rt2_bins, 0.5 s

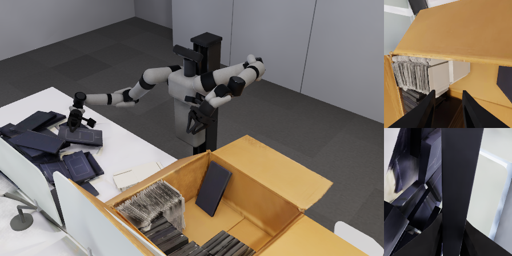R 565 -317 103, 69 69 -22, -12 41 90, 16. L 431 392 377, 52 -25 -82, -83 10 -55, 29. Base. Camera 1356 1270 1263, -60 -57 -56, -69 73 0

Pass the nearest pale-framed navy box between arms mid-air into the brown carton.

0 126 123 139 127 127 126 221 128 128 128 128 128 128 170 128 128 128
